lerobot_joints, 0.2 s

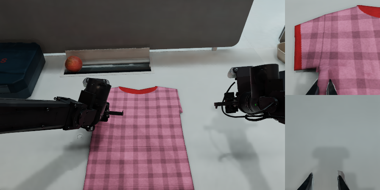R joints 1 90 54 -7 1 -2, 431 -305 95, 70 -2 -71, 1 -100 4, 31. L joints -29 110 68 -4 -25 -12, 461 132 49, 71 6 -70, -4 -99 -13, 12. Camera -32 9 606, 71 -4 -71, -6 -100 0
{"right_j1.pos": 0.8, "right_j2.pos": 90.4, "right_j3.pos": 53.7, "right_j4.pos": -6.7, "right_j5.pos": 1.5, "right_j6.pos": -1.5, "right_grip.pos": 36, "left_j1.pos": -29.1, "left_j2.pos": 110.4, "left_j3.pos": 67.9, "left_j4.pos": -4.1, "left_j5.pos": -24.5, "left_j6.pos": -12.5, "left_grip.pos": 13}

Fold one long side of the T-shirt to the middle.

{"right_j1.pos": 0.8, "right_j2.pos": 90.4, "right_j3.pos": 53.7, "right_j4.pos": -6.7, "right_j5.pos": 1.5, "right_j6.pos": -1.5, "right_grip.pos": 37, "left_j1.pos": -30.8, "left_j2.pos": 109.7, "left_j3.pos": 70.5, "left_j4.pos": -9.1, "left_j5.pos": -28.1, "left_j6.pos": -12.3, "left_grip.pos": 0}
